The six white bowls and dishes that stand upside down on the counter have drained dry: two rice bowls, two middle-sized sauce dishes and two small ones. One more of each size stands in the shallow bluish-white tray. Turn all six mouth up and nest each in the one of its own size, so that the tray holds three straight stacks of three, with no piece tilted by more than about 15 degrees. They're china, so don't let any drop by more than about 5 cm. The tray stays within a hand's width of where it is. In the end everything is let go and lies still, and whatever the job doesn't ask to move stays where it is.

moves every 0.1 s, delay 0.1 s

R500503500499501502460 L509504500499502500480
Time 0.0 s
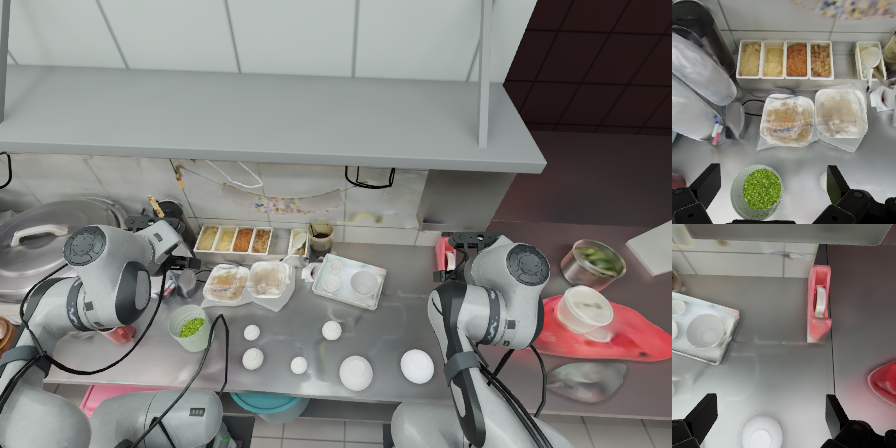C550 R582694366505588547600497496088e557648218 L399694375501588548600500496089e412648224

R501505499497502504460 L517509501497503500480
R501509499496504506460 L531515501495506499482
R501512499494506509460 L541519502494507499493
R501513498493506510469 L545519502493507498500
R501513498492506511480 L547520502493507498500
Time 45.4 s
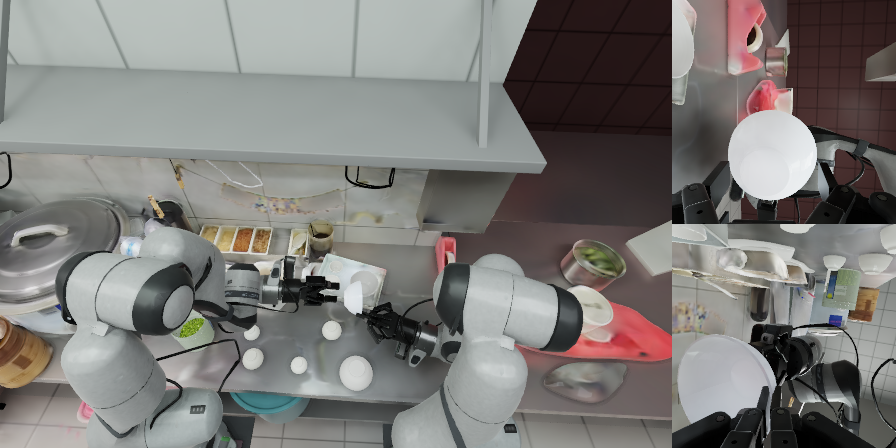C550 R520741365406498534466513407005e569628312 L506736378599512501512401499076e416627317

R508502530505492477496 L456529492499509524500
R506501530504492476496 L455529494499509526500
R505500529504492476496 L455529495499508527500
R503500527504493476496 L455527496500508527500
R503501525503493476496 L455526497500508528500
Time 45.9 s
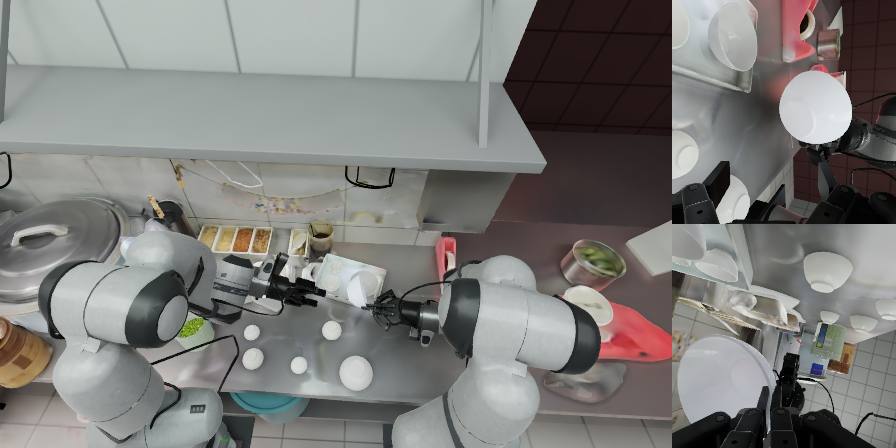C550 R524746374407525526481526405005e568624303 L492745378592540493539408494076e415624311

R503501523503494475496 L455526497500508528500
R502501522503495476496 L456525498500507528500
R502501521503495476496 L457525498501507528500
R501501520503496476496 L457525498501506528500
R501502519503496476496 L457525496501506528500
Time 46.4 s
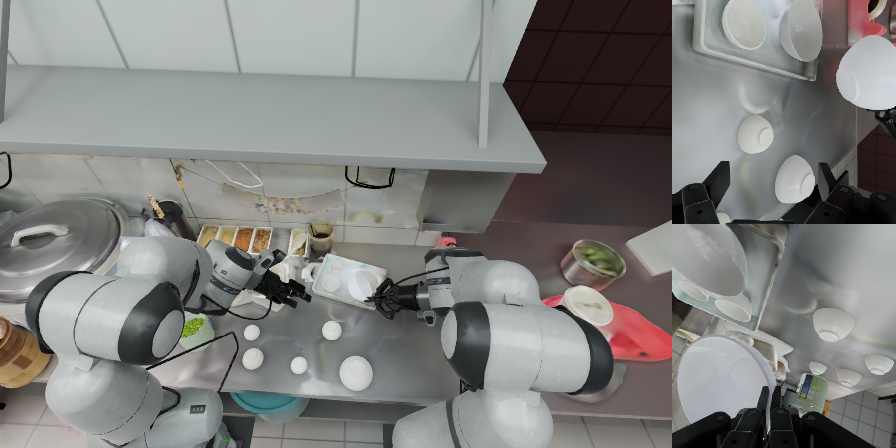C550 R528750381418554521498533406005e567621294 L477753379573568489566427486076e416622305

R501503518503496476496 L456526494502506528500
R501504518504497476496 L455527492502506528500
R501505519504497476496 L454528490503506528500
R501506519505497476496 L453529488503506527500
R500508520505497477496 L452530486504507526500
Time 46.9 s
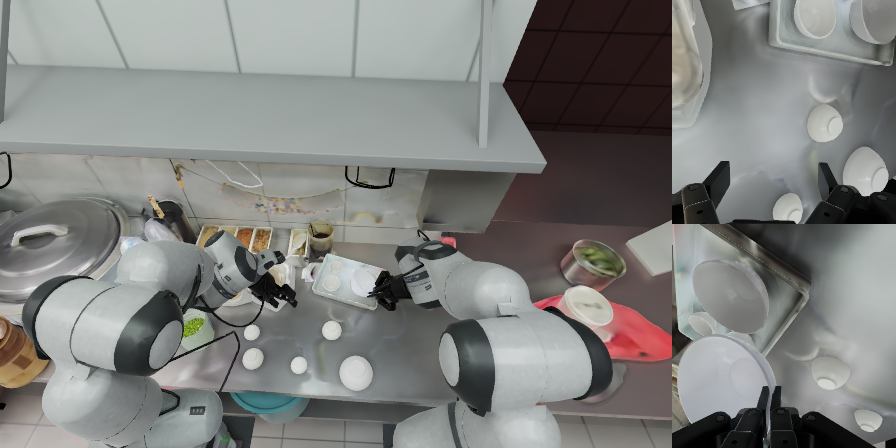C550 R531754387440577520515536408005e565621290 L462761380546588489585453477076e417622302

R498505515504498484496 L464523487502505519500
R498507515504498485496 L464523485502505518500
R501511517505498484496 L462524484503505518500
R501512515504499486496 L466522485503504516500
R499515515504498486496 L466523483503504515500
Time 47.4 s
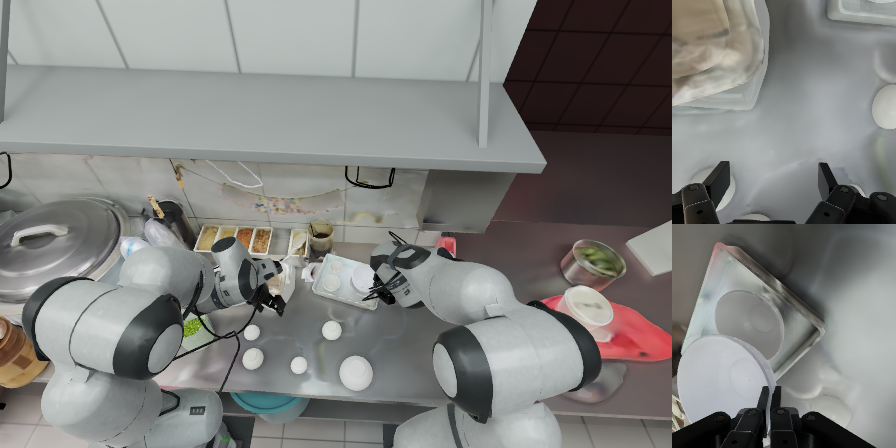C550 R534755393460588525527538411005e562621290 L449769377524597493592475469076e417622301

R498516515503498487496 L467523483503504514500
R499516516503498487496 L467522483502504513500
R498515514503499490496 L473519485501504510500
R497513513502499492496 L477517487501503508500
R497512511502499494496 L480516489501503507500
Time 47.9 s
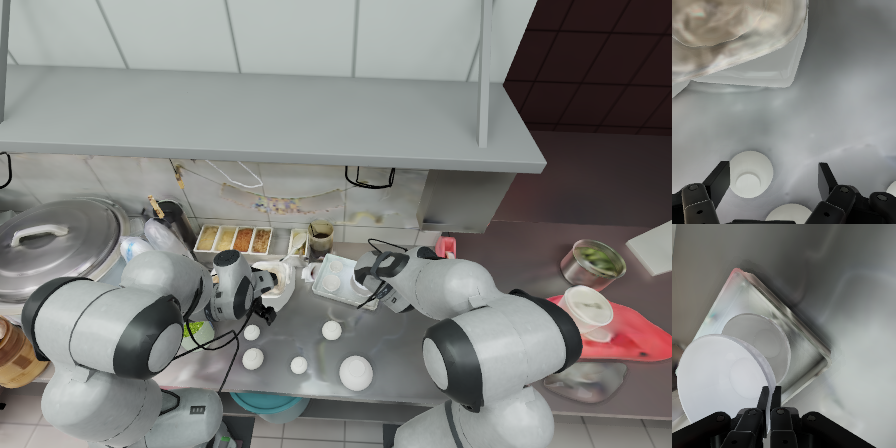C550 R536759397474592530536538414005e559622294 L439775373510599498593490464076e417622301

R497511510501499495496 L483515489500503507500
R496510509501500495496 L486515490500502506500
R495509508501500496496 L488514491500502505500
R495509508501500496496 L489514491499502504500
R495509507500500497496 L490514491499502504500
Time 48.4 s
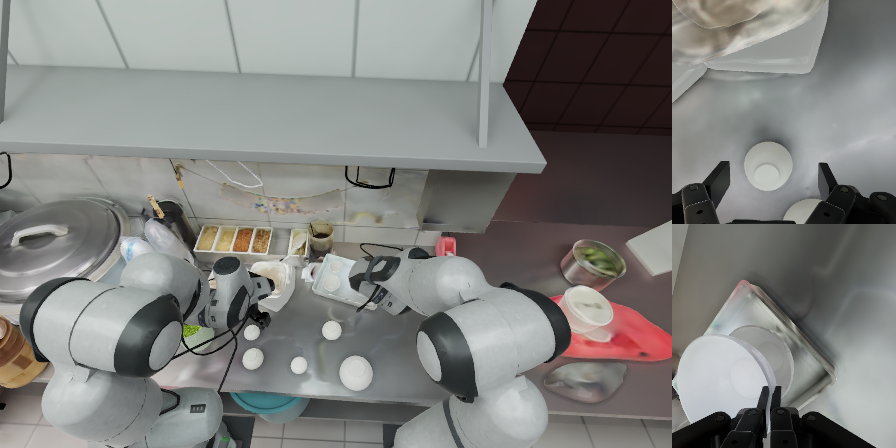C550 R537761400481593532540538416005e558622298 L434778372504600501592497462076e417622301

R495509507500500497496 L490515491499502504500
R495508506 L492513492499501503500
R494507505 L495512493
R494507504 L497510494
R494506503 L498509495
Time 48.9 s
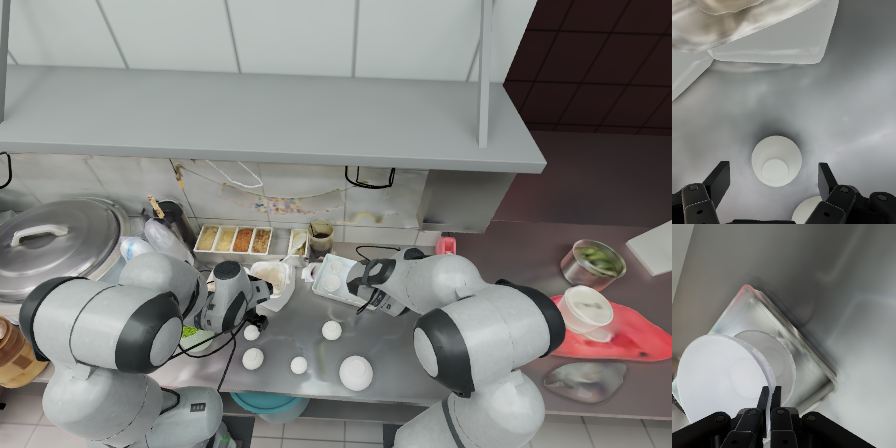C550 R538762401484593533541537417005e557623299 L432779371501600502592500461076e416622302

R494506503 L498509495
R494505503 L498509495
R495505502 L498508496
R497504502 L500506497
R499502501 L501504499
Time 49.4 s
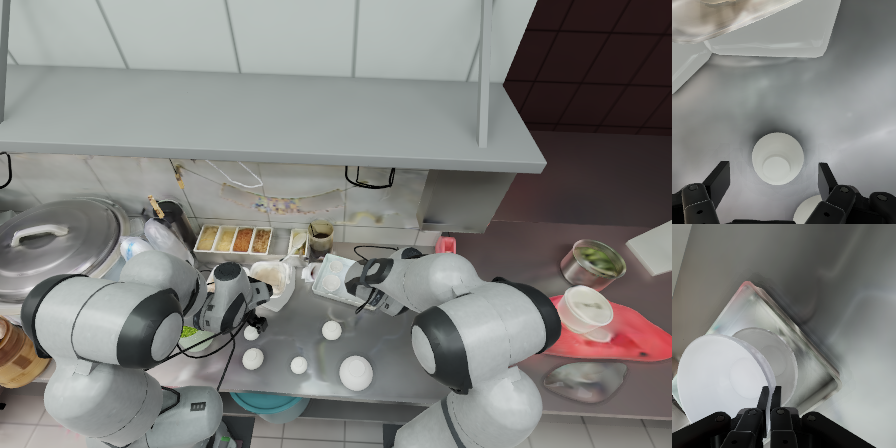C550 R536763401484593533541537417005e556623301 L431781370500600501592500461076e416622304

hold
hold
L500498502
L500498502
L500498502
L500498501
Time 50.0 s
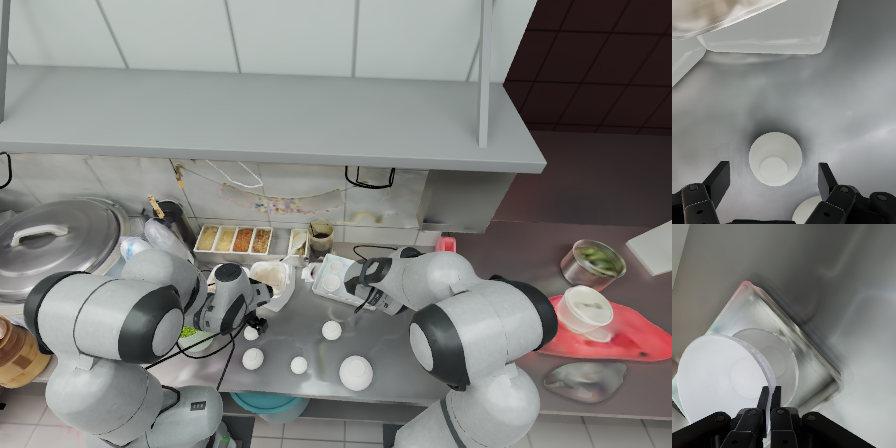C550 R536763402484593533541536416005e556624302 L431782369500600500592500461076e416622305

hold
hold
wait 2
R500513499501500498496 L499507499
R500528499502500497496 L498515498
R500537499502499497496 L499519498
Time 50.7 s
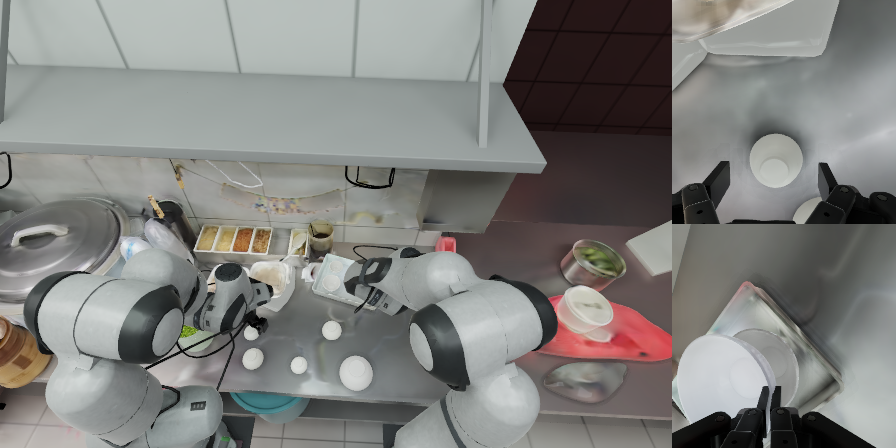C550 R536764402484593534540537416005e555624303 L431782370500600500592501460076e415623306

R500543499500499497496 L499522498
R501537504 L500519499
R502529507 L500515500
R502518508 L501510502
R501511506 L501507503
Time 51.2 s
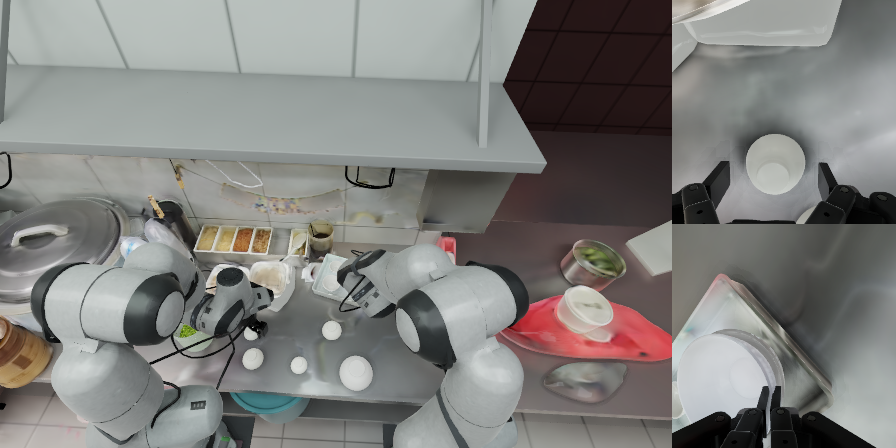C550 R536774400486593534542536417005e552628312 L431787368499600500592501460076e414624312

R501507504 L501505503
R501506502 L501504502
R501505501 L501504501
R501506501 L501504501
R501505501 L502503500
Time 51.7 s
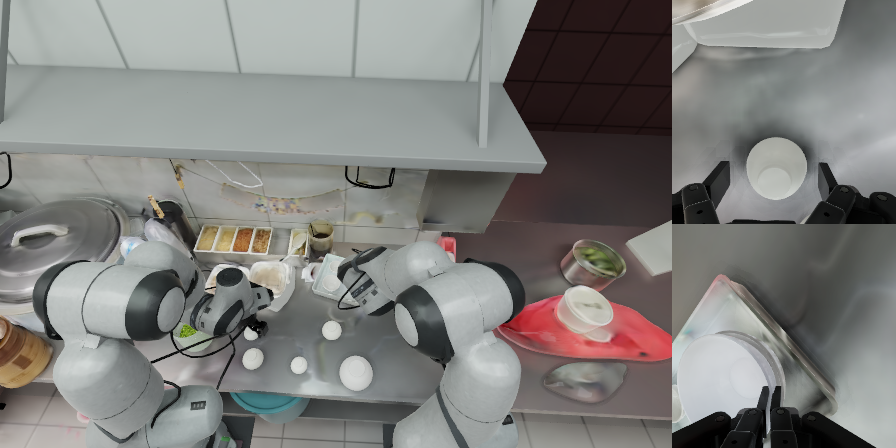C550 R536775401486593534542537417005e552629314 L430788369500600500592500461076e413625313

R501504502 L502502500
R501503501500500499524 L501500500500501500460
R500502501500500500524 L500499500500500500460
R500502500500500500522 L499499500500500500460
R500502499500500500512 L499499500500500500460
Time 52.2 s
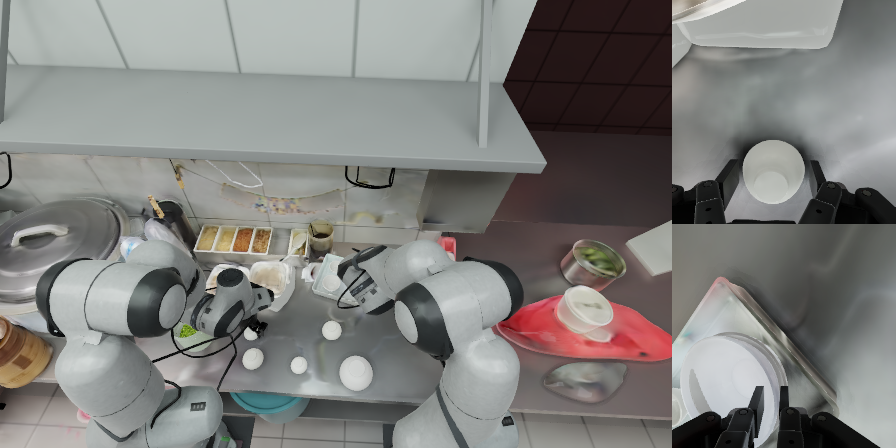C550 R536776402487593534542537417021e552629315 L431788369500600500592500460058e413625315

L499499500500500500460
L499499500500500500460
R499498500 L499499500500500500460
R499498500 L499499500500500500460
R500498500
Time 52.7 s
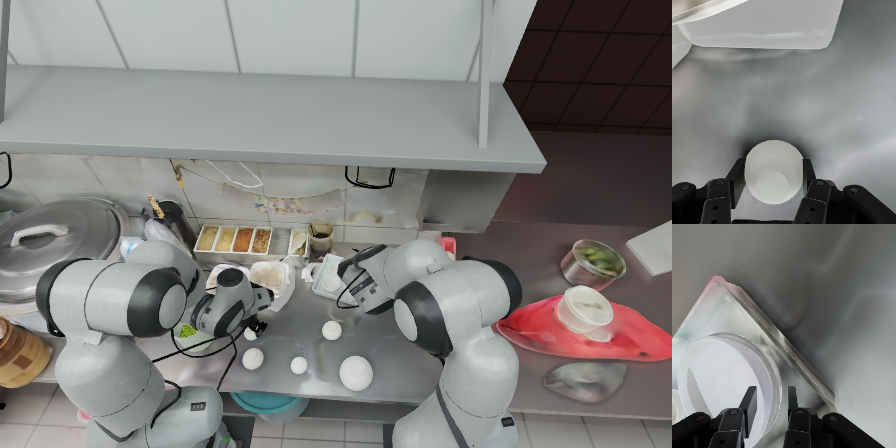C550 R536777402487593534542536417029e552630316 L431788369500600500592500460051e413625315

hold
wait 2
R501493497 L499494500
R501487495 L499489500
R503475491 L500476499
R504466484 L499465498
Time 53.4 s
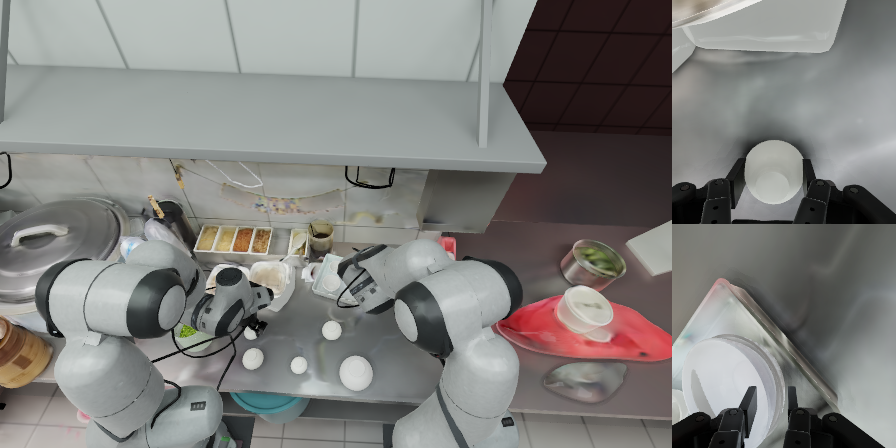C550 R537775403487593535542537417029e552629315 L431787370501600500592499462051e413625313

R498469478497500503540 L502466498499502500490
R490476473495500507540 L504471498498502498490
R481481471492500512540 L513475499496501493490
R476484472490500516535 L522478501494500489490
R469482473489501521525 L532475505493500483490
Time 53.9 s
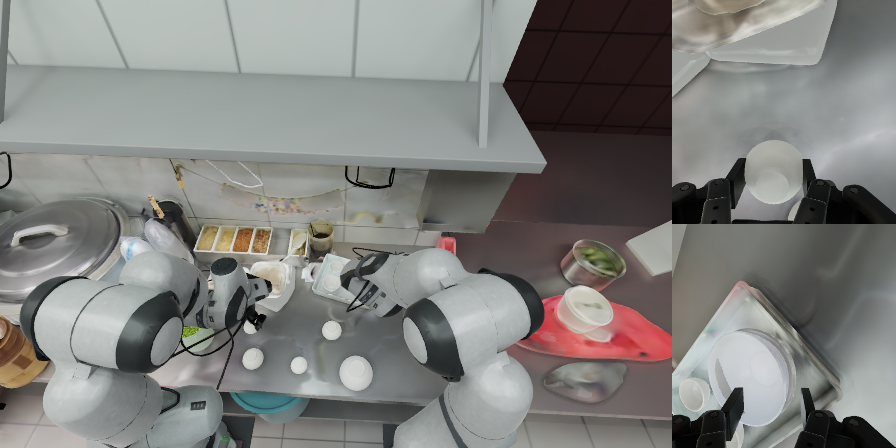C550 R535767401483592534541538417056e554625305 L433778371506600498593494463051e417622302

R465480473488501525516 L538472508492500479490
R464478474489500526506 L540470508492500475490
R464476476489500527500 L540470508493500473490
R466476478491500526500 L538471507494500472490
R467477478491500526500 L536472505495500472490
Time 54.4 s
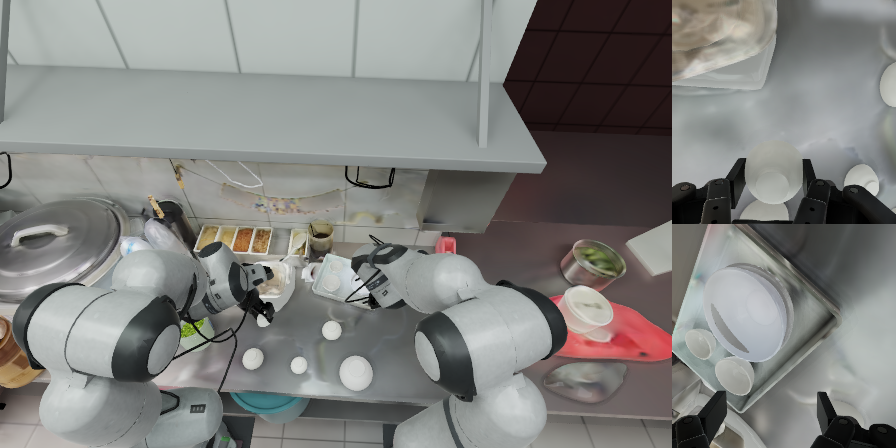C550 R523761394458588524528538412076e557622298 L446769373532594490588466467051e416621299

R469479479492500525500 L535473504496500472490
R470480478493500524500 L534475503497500472490
R472481478493500524500 L533476503498499471490
R473481477493500523500 L532478502498499471490
R474481476493500523500 L530479502498499471490
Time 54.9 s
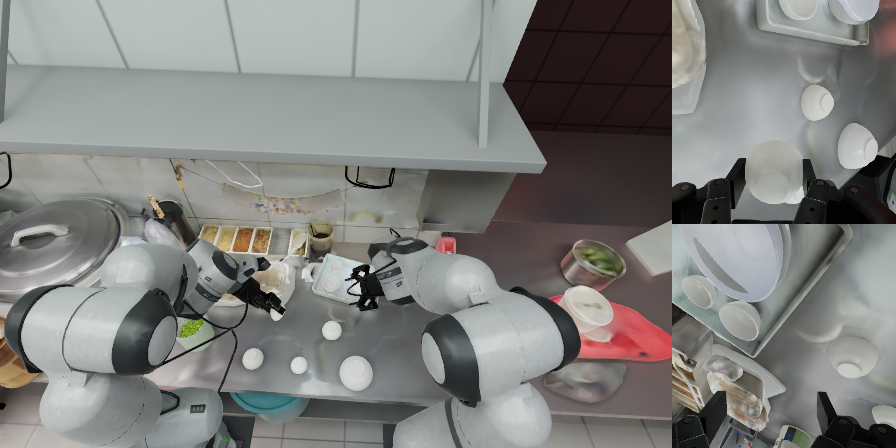C550 R512754389435573519516538409076e559622295 L458759374562577487571437470051e414621300

R475482474493500523500 L529480503498498471490
R475482473493500523500 L528480504498498471490
R476483473493500523500 L528481504498498471490
R476483473492500523500 L528481504499497471490
R475484474492500523500 L529481504499497471490
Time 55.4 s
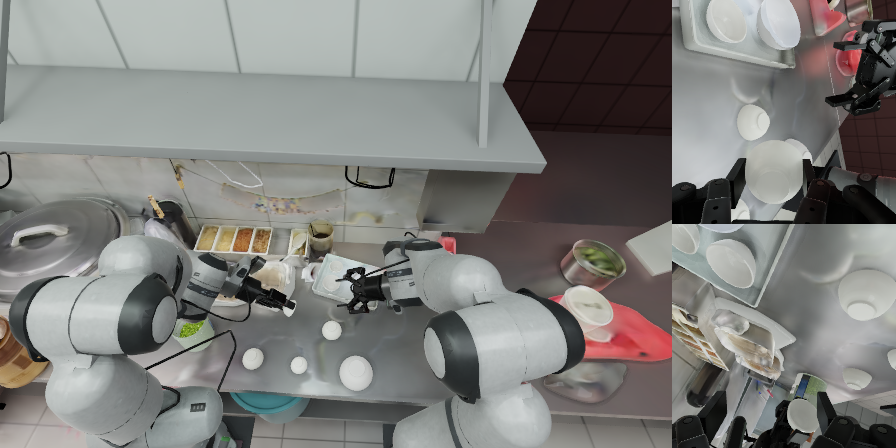C550 R502747384417554517505537407076e560622296 L469750374586550488546415472051e412623307

R476486475492499521500 L527483504499497473490
R479488477492499519500 L524485504498497476490
R482490479493499517500 L520488505498498479490
R489493483494499512500 L513492504498498485490
R491495484494499511500 L510494504499499488490
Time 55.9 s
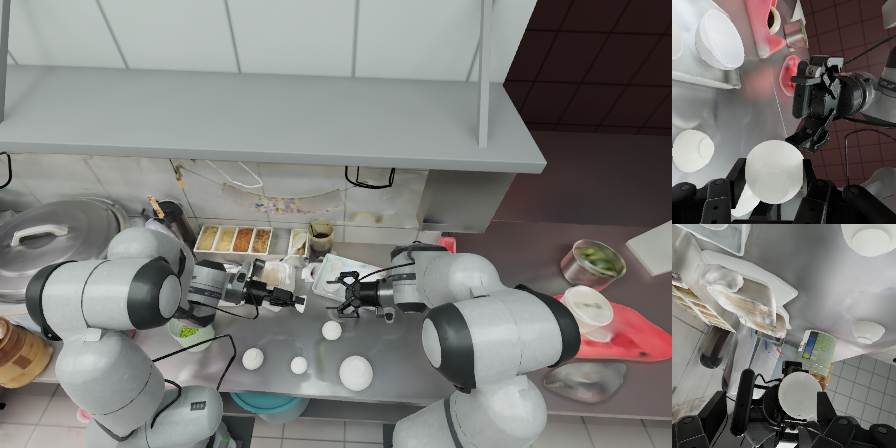C550 R494742380407534515497534406076e560623299 L479743374597523491520405474050e410626316

R492494485494499510500 L509494503499499489490
R492494485494499510500 L509493502499499490490
R493495484494499509500 L509494502498499490490
R493495484494499509500 L509495502498499490490
R493495484494499509500 L509495501498499490490
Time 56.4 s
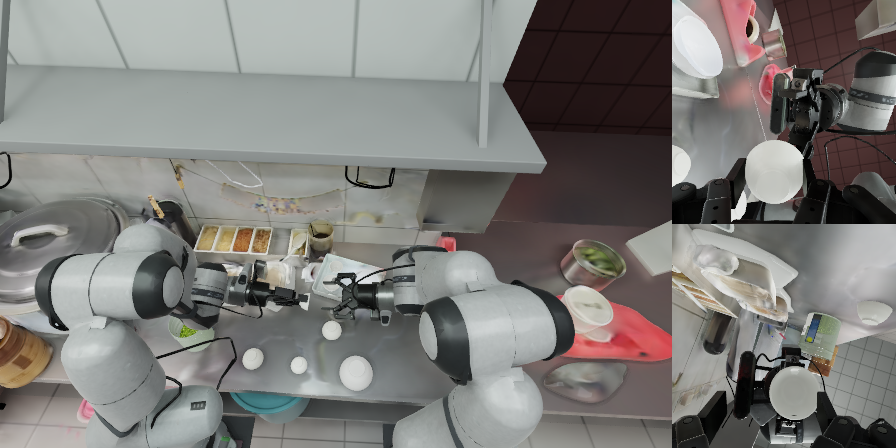C550 R491740378404526514494531405076e560623302 L482741375599512492509404474050e409628321

R494495484495499508500 L508496501498499491490
R496497486495499506500 L506498501498499494490
R498498487495499504500 L504499501498500496490
R499499487495499504500 L503500501499500497490
R499499487496499503500 L502500500
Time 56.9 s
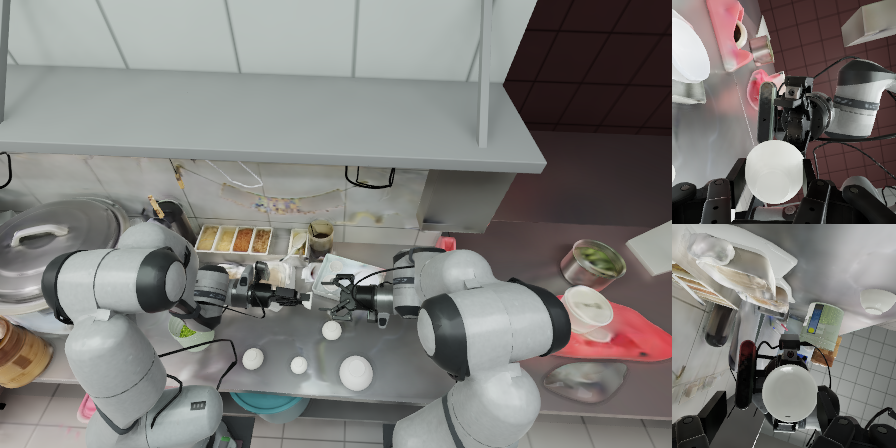C550 R489739378403521515492530405076e560624303 L484740375600505493503403475050e408630325

R499499487496499503500 L502500500
R499499487496498503500 L502500499
R500499489496499503500 L502500500
R500499492497499502500
R500500495
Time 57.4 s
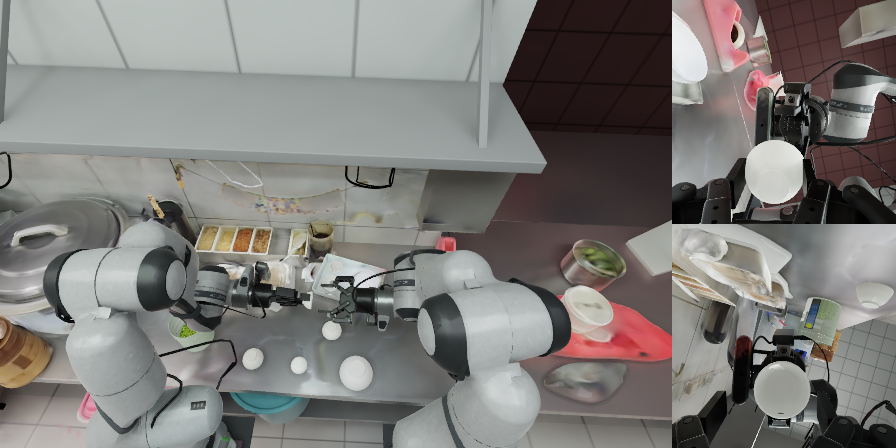C550 R489739375403519514492528404076e560624303 L484740375600503493501403476050e408630326

R500500498
hold
hold
hold
hold
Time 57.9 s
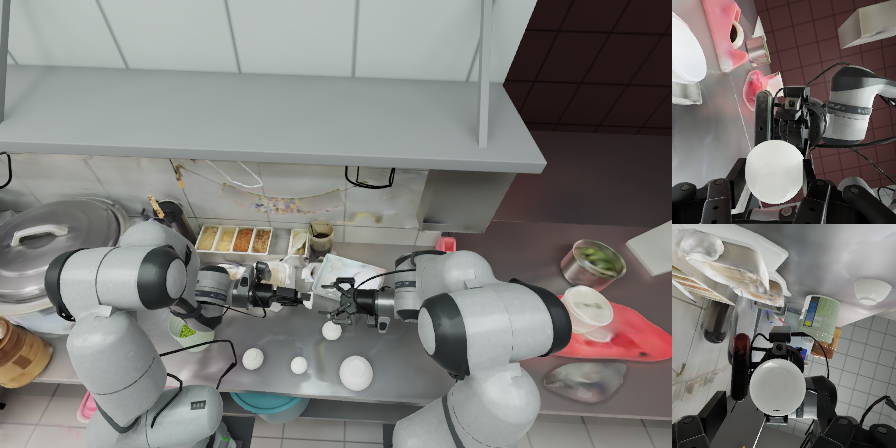C550 R489739375403518514491526404076e560624303 L484740375600503493501403476050e407631326

hold
hold
hold
R499499502
hold
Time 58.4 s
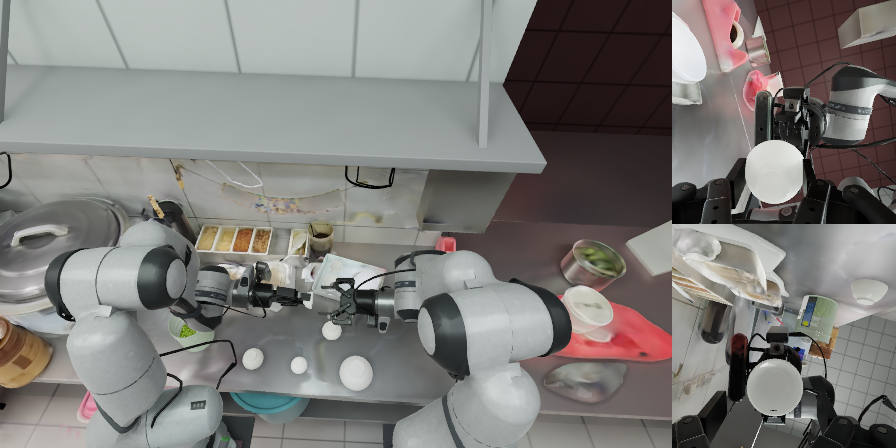C550 R489739374403518513492526404076e560624303 L484740375600503493501403476050e407631326

hold
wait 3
R492504500
R483507500499499499500
R479508501
R478508503
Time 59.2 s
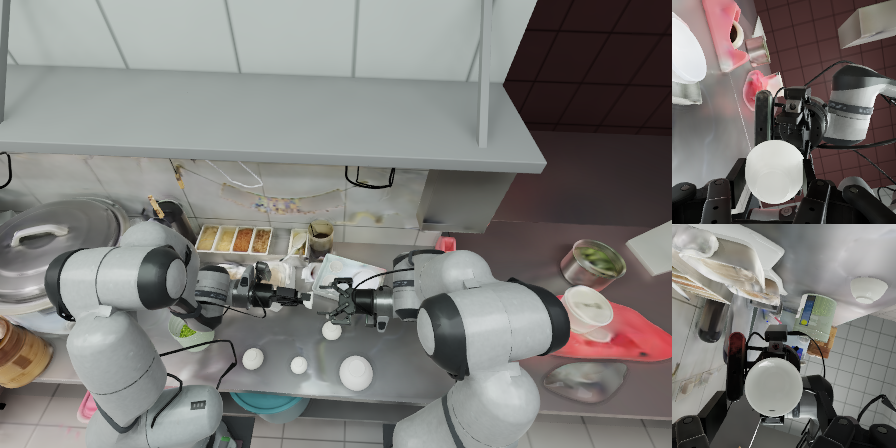C550 R487739374402518511494526404076e559624303 L484740375600503493501403476050e407631326

R483508506
R488508507500503499500
R493507508500503499500
R496506507500503499500
R498505507501503498500
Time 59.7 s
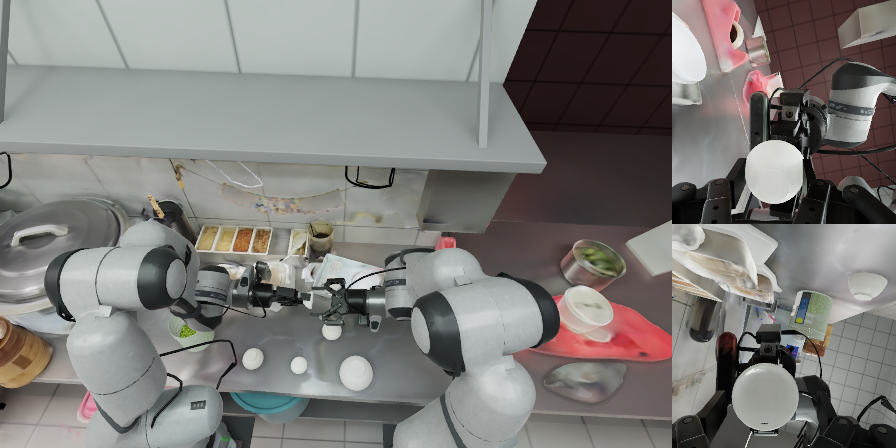C550 R482739373402518509496525403076e558625306 L484740375600503493501403476050e407631326

R498505506501503498500
R498504506501503498500
R498504505501503499500
R498504504501503499460
R499503503501502499460
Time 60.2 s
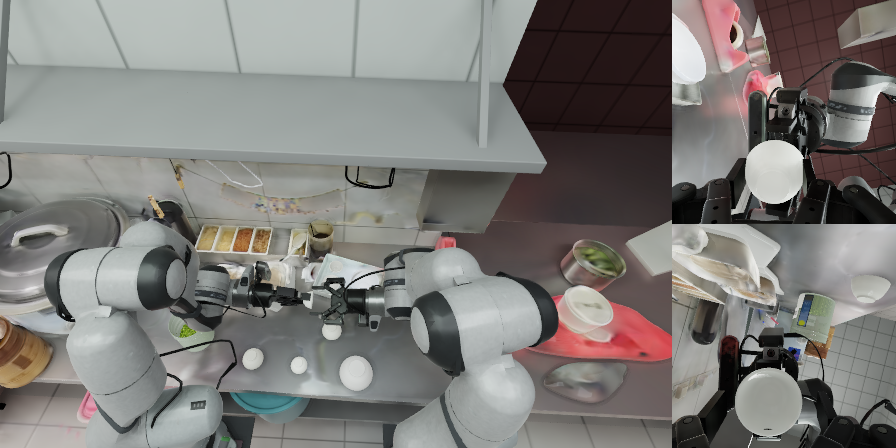C550 R482740374402519510495525403075e557625306 L484739375600503493501403476050e408631326

R500502501501501499460
R501501500501501500460
R501500500501500500460
R501500500501500500460
R501500500501500500460
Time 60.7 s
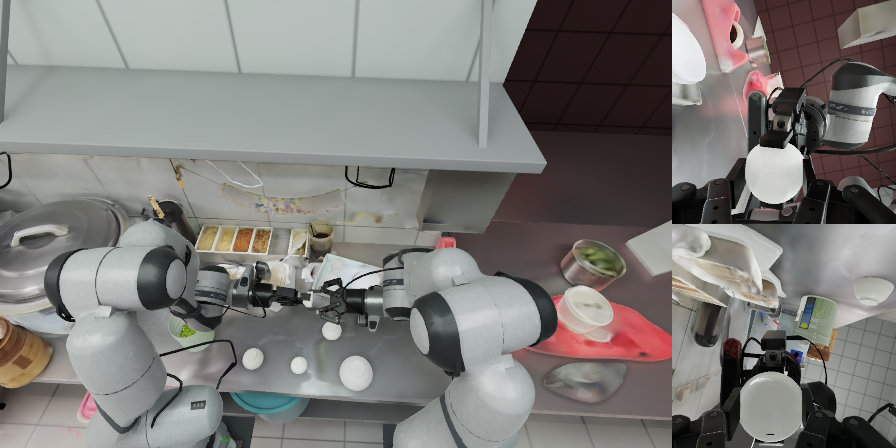C550 R481741375403519512494525404051e557625306 L484739375600503493501403476050e407631326

R501500500501500500460
hold
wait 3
L500501499499500500526
L500501499499500500526
L500501499499500500526
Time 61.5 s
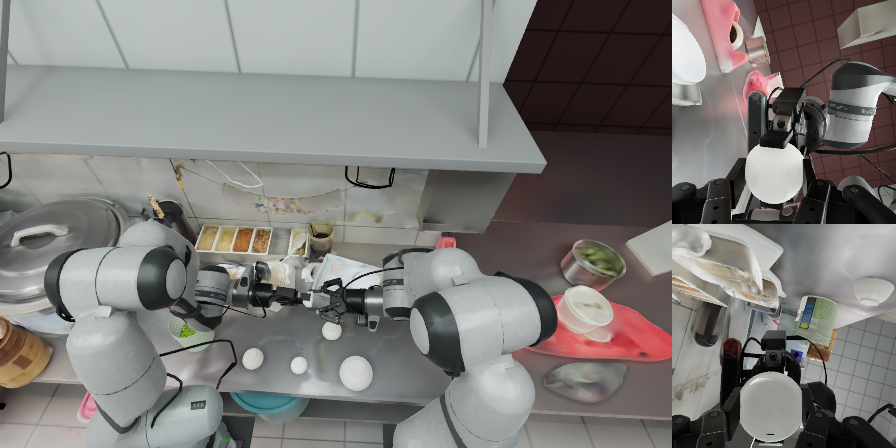C550 R481741375403519512494526404051e557625306 L484739375600503493501403475054e407631326

L500500500499500500519
L500499502500500500509
L500499503
L500499503
L500499502
L500500502
L500500502
hold
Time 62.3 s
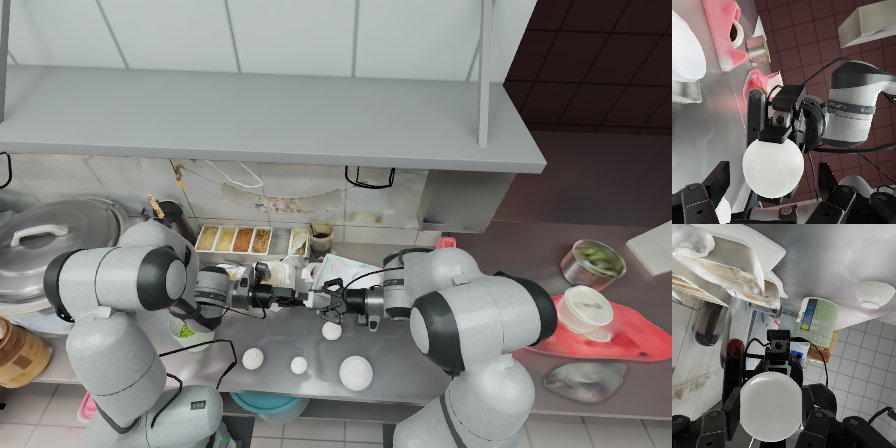C550 R482741375403520512494527404051e557625306 L484740374600503493501403476077e408630326

hold
R503498499 L494500502
R507498499 L488500502
R513497498 L478500502
R518495497 L470500501
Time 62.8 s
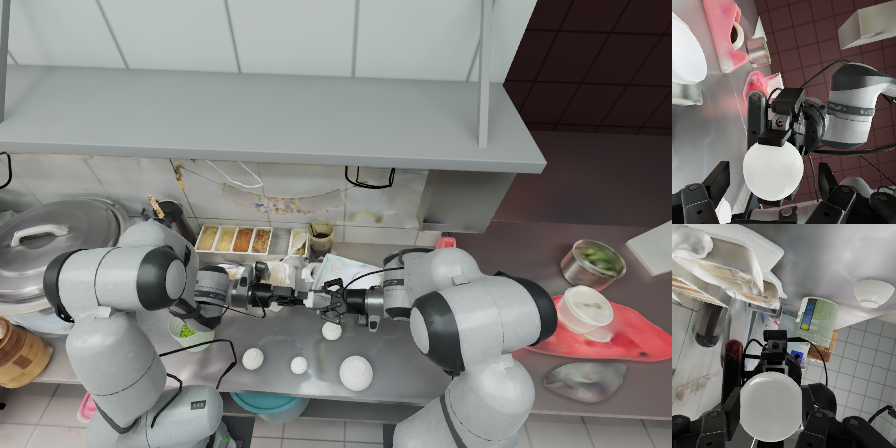C550 R482741375403520512493526404051e557625306 L483739375600503494501403476077e407630326

R515498499500498498490 L475503495499503503512
R510501500501497496490 L484505491499504505512
R503508505502494492490 L495510485499507511510
R499515510503492488490 L501516480499510516500
R497522517504490484490 L505522476499512522500
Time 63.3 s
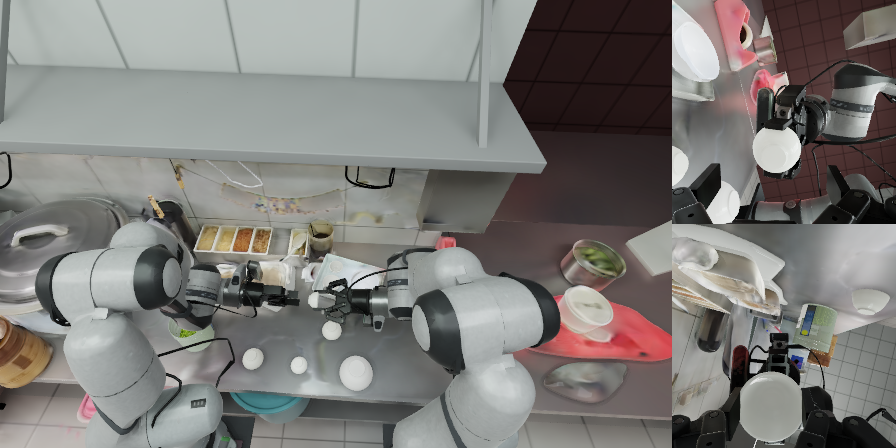C550 R486743376403523512494526404051e558625306 L477741375599508492506403477089e406630324

R494527521504489481490 L509525472499513525500
R492531523504488480490 L512526469500513527500
R492533524505488479490 L513527467501513527500
R494533526505487478490 L514527465502513527500
R496532527506487477490 L515528465503512527500
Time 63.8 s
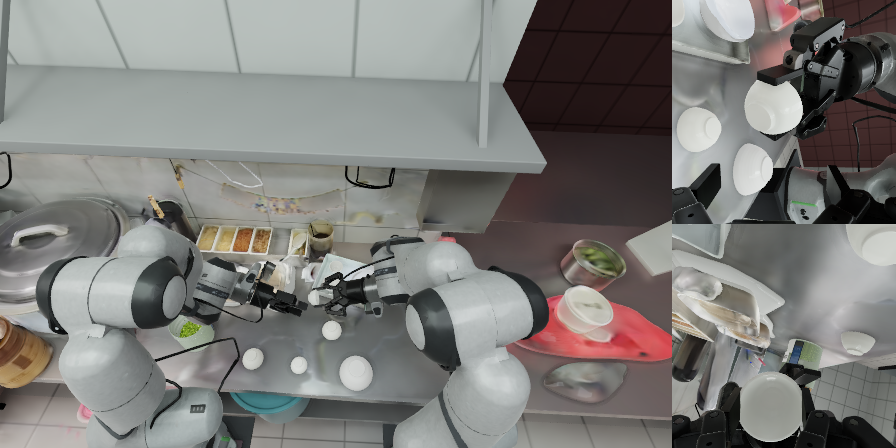C550 R485751382410543504510530405051e555626309 L482750368591535479530408476089e412626317

R498529528507487477490 L519529465505512527500
R500527529508486477490 L522530464506512527500
R500520522506489483490 L514521472505509519500
R502517522507490483490 L516520473506509518500
R505516522507489482490 L517521474507509518500
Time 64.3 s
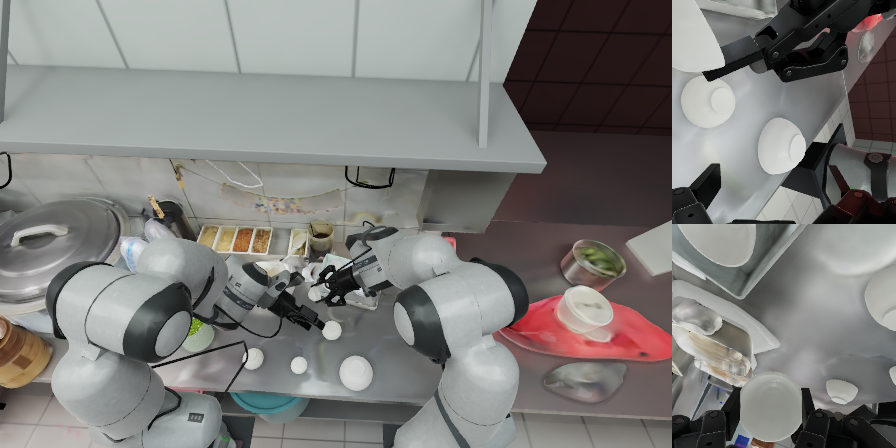C550 R485759390423564497531532410051e551628313 L491759358574561472552421466089e419624308

R506513519506491485490 L513519478506508515500
R506510521507490484490 L520519476508508515500
R508510523509489482490 L523520476509509516500
R508509520507490485490 L517517480508507514500
R509507523508489484490 L522518478509508514500
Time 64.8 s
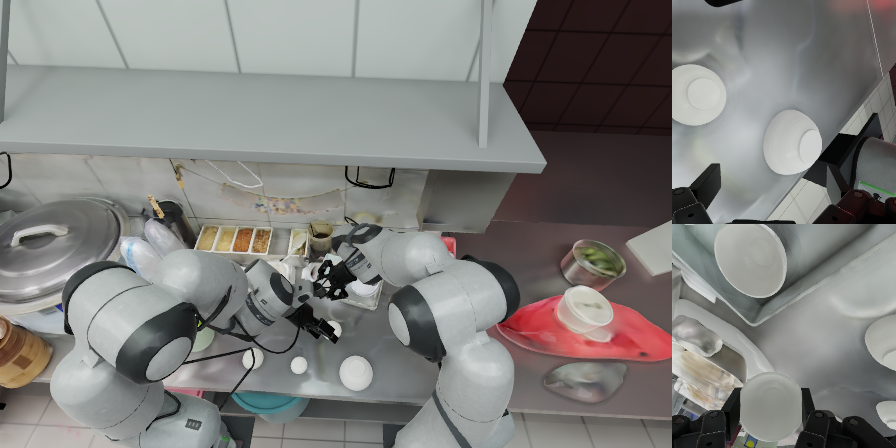C550 R488762395437578495546531417051e549629314 L500764351560575473562435456089e424623304

R512507526509488482490 L526519479510509515500
R511507522508490485490 L519517484508507512500
R510507525509490484490 L524517483508508512500
R512508527510488482490 L526519484509508513500
R515509532511487479490 L528520485510509514500
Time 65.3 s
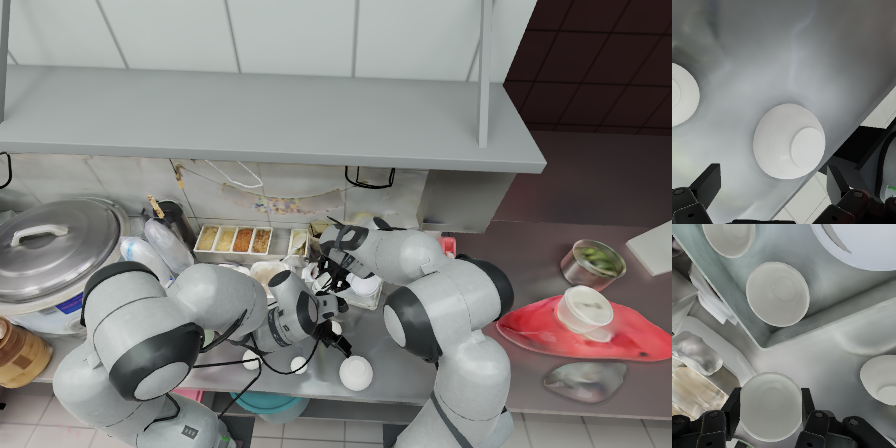C550 R492762402453588497560529426051e547630315 L508768344545587479568452445089e428624302

R515508535512487479490 L531519484510509514500
R513509535511487480490 L528518485509508513500
R513510535510488481490 L523516488508508513500
R513512536510488481490 L517515492508507513500
R513514539511488480490 L513514494507507513500
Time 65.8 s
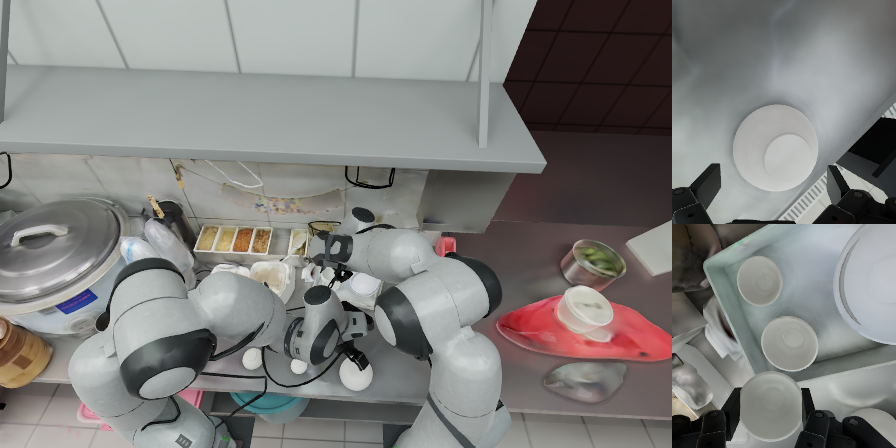C550 R497763411475597503575522438051e543632317 L517772338527595488569472434089e434625304

R512516540511488480490 L509514496507507513500
R510516539510488480490 L506513495505506513500
R508515536509490482490 L503512496504506513500
R507513533507491485490 L500511497503505512500
R507511529506492487490 L498510499502505510500
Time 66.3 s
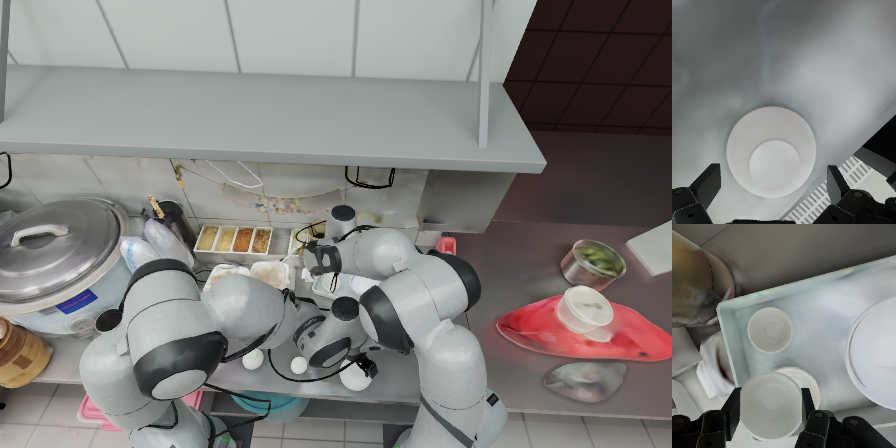C550 R500767421494599512585511449051e537636320 L521773336514599496569488428089e437627304

R507509526505493489490 L497510500502505509500
R507507524505494490490 L496510500501504508500
R506506521505494491490 L496510500501504508500
R505506520505494491490 L497510500501504508500
R505506519504494491490 L497510501501505508500
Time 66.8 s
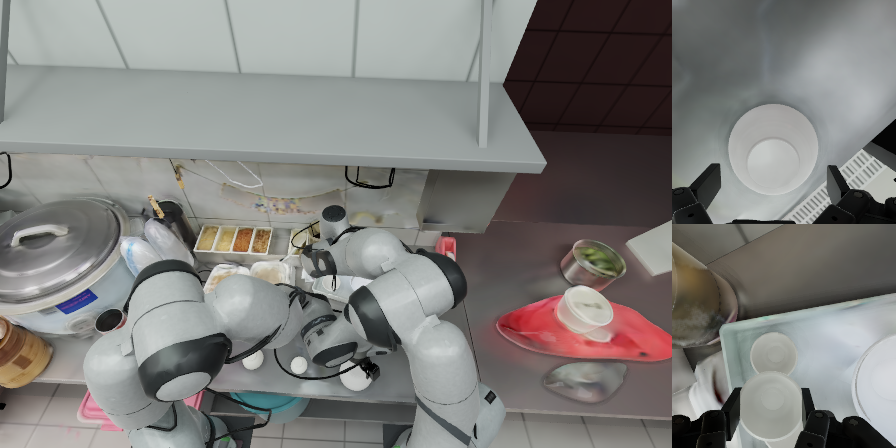C550 R502770427503599516588506453051e533640323 L521774335507600499568495427089e439627304

R505506518504495491490 L497510501501504507500
R504504515503495493490 L497510501501504506500
R504503513503496494490 L496510501500504505500
R503502511502496495490 L496510501500504504500
R504501510502497496490 L496509502500503504500
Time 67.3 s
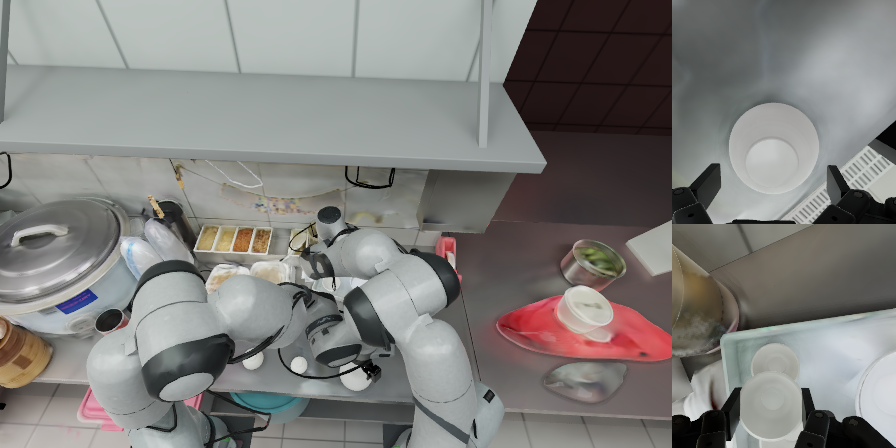C550 R502771429506598519589503455051e531641324 L521774335503600500567498426089e440628304

R503501509502497496490 L497508502500503503500
R504501509502497496490 L499506501
R502501508501497496490 L500503500
R501502505501498497490
R500501503
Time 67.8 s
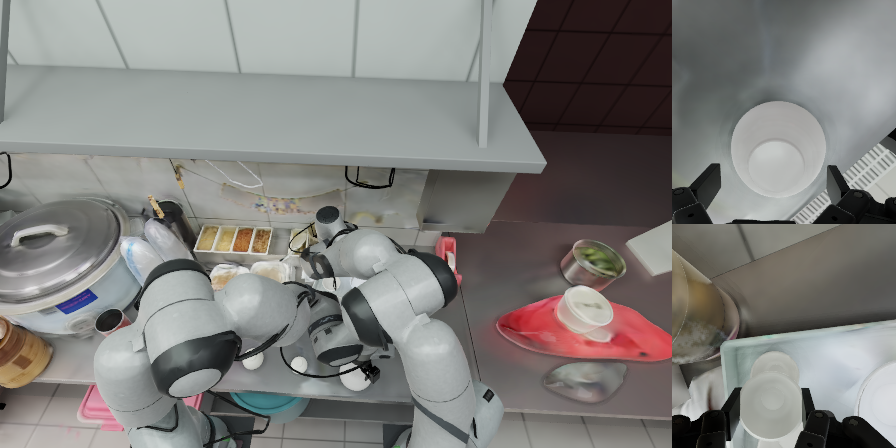C550 R503771431509598520591501457051e530642324 L520776336500600500565500424089e442629306

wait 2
R501499499
R501499498
R501499498
R501499498
R501499498
R501499498
R501499498
R501499498
R501499498
R501499498
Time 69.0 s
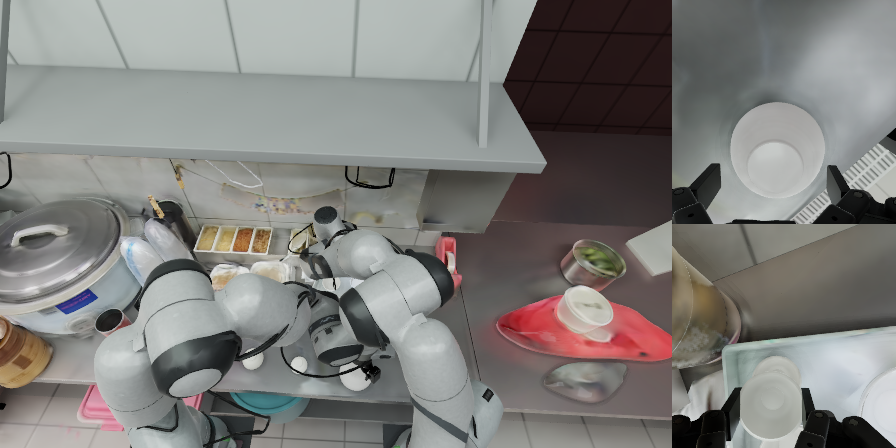C550 R503771432510597521591500458051e529643325 L521776336500600500565500424089e442629306

R501499498
R501499498 L498500499
R501499498
R500499498
hold
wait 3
